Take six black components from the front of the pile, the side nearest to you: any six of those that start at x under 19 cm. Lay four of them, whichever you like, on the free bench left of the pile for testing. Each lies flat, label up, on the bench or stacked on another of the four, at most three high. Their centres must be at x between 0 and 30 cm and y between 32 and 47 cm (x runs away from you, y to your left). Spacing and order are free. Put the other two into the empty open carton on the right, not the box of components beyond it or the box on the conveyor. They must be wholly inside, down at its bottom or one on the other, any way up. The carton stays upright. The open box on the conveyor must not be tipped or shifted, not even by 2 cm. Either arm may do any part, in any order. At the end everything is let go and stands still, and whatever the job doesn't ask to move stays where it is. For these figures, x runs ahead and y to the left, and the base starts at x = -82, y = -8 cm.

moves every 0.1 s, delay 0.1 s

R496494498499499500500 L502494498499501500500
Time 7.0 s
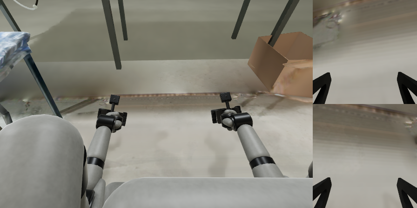C546 R587656384513566574598479502089e576604266 L444661383487568572597522497089e454605267

R492487495498498500500 L502487496498501499500
R484475491496497501494 L506475492497502498494
R477471487494495502494 L509469489495503498494
R473466485494494502492 L509464486494504498492
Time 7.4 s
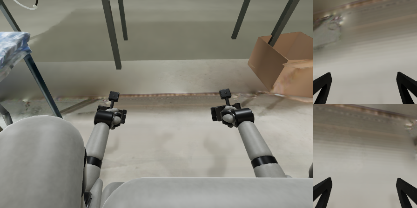C546 R582647381510569571598480506083e577604265 L446652380488571569598521495083e452604265

R474463485493494502500 L510462486494504497495
R473463484493494502493 L510460486494504497492
R472461485494494502495 L508459486494503498495
R472458487494493502492 L507456488495503498493
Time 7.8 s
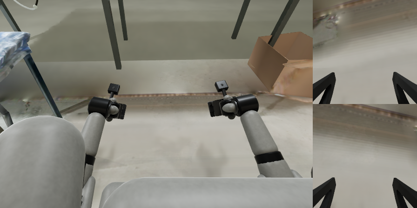C546 R571633375503576565598483515074e579603266 L450638374494578562598517488074e448602265

R472459487494493501495 L509455489496504498495
R473458487494494501493 L509457488495504498492
R472458486494494502500 L508457488495504497495
R471458488496492503493 L508456489495503497493
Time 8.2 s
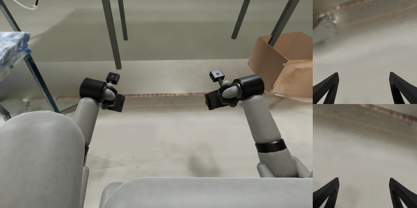C546 R559618370495581558596489525065e581598272 L455622369502583556598510481065e443597268

R485471491495496500500e507463505 L501471494498501501495e489464500
R489468491497496499500e503460500 L500471492496501501500e495460498
R492479492494500498500e495464497 L501481493496501499500e500463493
R482471489496495501500e498461497 L503470491496502499495e499461496
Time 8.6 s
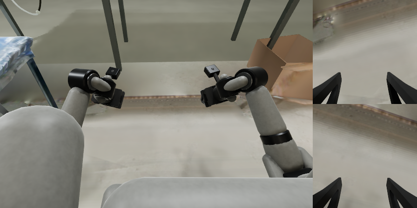C546 R555611368489582556594491532061e586593275 L458614367504585553597509479061e441591272

R490479492495499500496e494464497 L503478494497502499495e500463493
R494485493494502498500e489466496 L500487497e502465490
R489478491495499499500e494464497 L503479493497501500500e506467493
R487480490493500499500e492464497 L503482492497501499500e506467491
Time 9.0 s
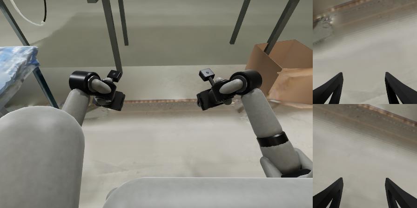C547 R549619362488585552594493534057e582596271 L457621361506587549597507476056e437593267

R484469491496496501500e497461499 L504470492497502499500e504464496
R491477493496499499500e493463498 L503476495e503464493
R494484494495502498500e488466497 L501485497e503465491
R492477493496500499500e493463498 L503477494498501499500e505466494
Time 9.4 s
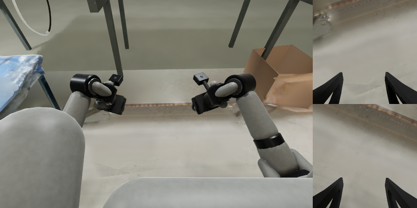C545 R544620365484586549592495539057e581596276 L457622364507588548597506476056e437593270

R489480491494500499500e492464498 L503481493497501499500e505466493
R486470491496497501493e497460500 L504470493497501499492e506465496
R492476493494501498493e493462499 L503477496498501499492e505465494
R488471492496497500495e497460500 L504471493497501499500e505464496
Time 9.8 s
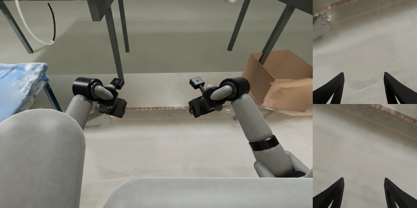C546 R542623361482587546591497541049e581596273 L461625360508589544596504473048e439592268

R492476493494501498500e493462499 L504478495e504464493
R490469494497498500500e496460500 L503470495498501499500e505464496
R495475495495502497500e492463499 L502480496e504464494
R491470493496498500500e496460500 L502471494497501500500e505464496
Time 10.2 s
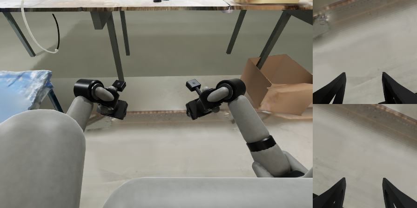C546 R538629360481588543591499543049e578601274 L461631359511590542596502472048e437597268

R494476494494502498500e492463499 L501479496e503464494
R493470495497499499500e495461499 L501471496498501500500e505465495
R497476495495502497500e491463498 L500479498e504465493
R494470494497499499500e496461499 L501470496e505465495
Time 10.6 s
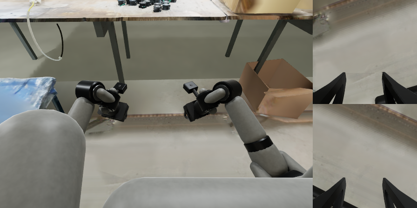C545 R537623359480589540590500544049e580592274 L463625359512591540596501471048e439589268

R496476495496502497500e491463498 L500477497e504465493
R497470496497501499500e494462498 L501470497e505464495
R498477496496502498500e491464498 L500478498e503464494
R497469495496502498500e495461499 L501470498499501500500e504463497
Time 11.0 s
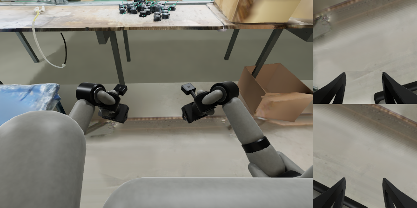C546 R531627355480590540590501543049e573596270 L459629356512591540595501469048e432592265

R499463497499500499500e499459499 L500462498e506463499
R498469497497501498500e495461499 L499471499e505464496
R501468498498501498500e497460500 L500465502e505464497
R501477497496502497500e492463498 L501476501e504464494
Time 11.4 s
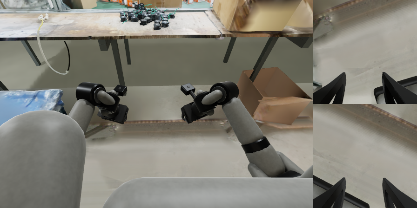C545 R535626359480590539589501545049e578594276 L462627359511591539596501471048e438590268

R499468497497502498500e495461499 L501469500e505464496
R500462498499500500500e499460499 L501462499e506464498
R499469497498502498500e495462498 L500471499e505464495
R501467497497502497500e496461499 L501466501e505464496
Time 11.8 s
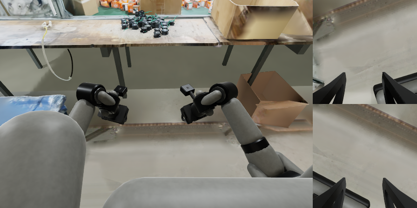C547 R532630356479590539589501546049e577598273 L460632354510592539596501471048e437595264

R501463498498500499500e500459500 L502460500e505463499
R499469497497502499500e495461499 L501470499e504463496
R501467499499501498500e496461499 L500466502e505464497
R500476497497502497500e492463498 L500476501e504464494
